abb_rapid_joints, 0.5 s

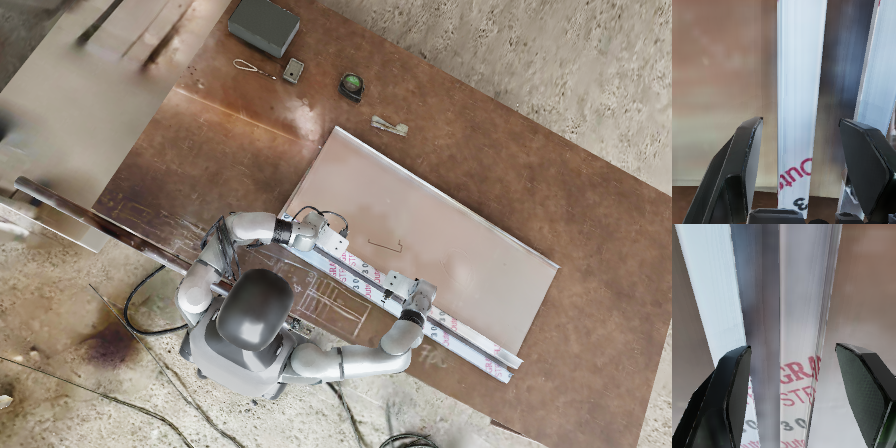R joints -96 -75 113 28 24 -1 56, 302 -328 78, 8 -10 -99, 100 -4 8, 47. L joints -101 18 -84 22 -32 63 -50, 313 -23 72, 9 -13 -99, -99 5 -9, 46. Camera 3 -3 1363, 28 -4 -96, 48 -86 17
T_ROB_R: MoveAbsJ [-96.0,-75.4,112.8,27.8,24.4,-1.0,56.3], vmax, fine, tool0;
T_ROB_R: g_MoveTo 46.8;
T_ROB_L: MoveAbsJ [-101.1,17.7,-83.9,21.9,-32.4,62.9,-50.0], vmax, fine, tool0;
T_ROB_L: g_MoveTo 45.6;

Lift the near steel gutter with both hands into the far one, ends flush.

T_ROB_R: MoveAbsJ [-103.3,-81.3,112.5,22.5,21.5,-0.1,61.1], vmax, fine, tool0;
T_ROB_R: g_MoveTo 60.4;
T_ROB_L: MoveAbsJ [-107.8,19.2,-82.0,18.9,-34.2,67.2,-53.5], vmax, fine, tool0;
T_ROB_L: g_MoveTo 59.6;
